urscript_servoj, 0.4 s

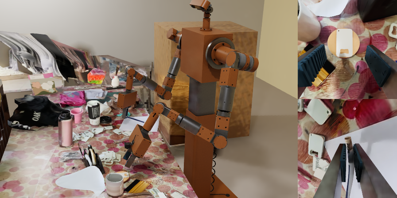R joints 116 -99 -88 -101 -9 117 43, 412 -234 66, 17 2 -98, -72 -68 -14, 10. L joints -107 -73 123 -110 -11 87 -29, 564 338 91, 50 -7 -86, -14 -99 0, 57. Camera 945 1677 904, -32 -88 -34, -94 34 0
servoj([2.0271, -1.7314, -1.5303, -1.7696, -0.1615, 2.0448, 0.7574]) # right
rq_move(227) # right
servoj([-1.8708, -1.2655, 2.1481, -1.9255, -0.1839, 1.5265, -0.5122]) # left
rq_move(89) # left

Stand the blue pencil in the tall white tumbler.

servoj([1.9864, -1.6635, -1.5380, -1.9861, -0.0035, 2.0138, 0.5933]) # right
rq_move(246) # right
servoj([-1.8726, -1.2680, 2.1469, -1.9183, -0.1844, 1.5316, -0.5170]) # left
rq_move(88) # left
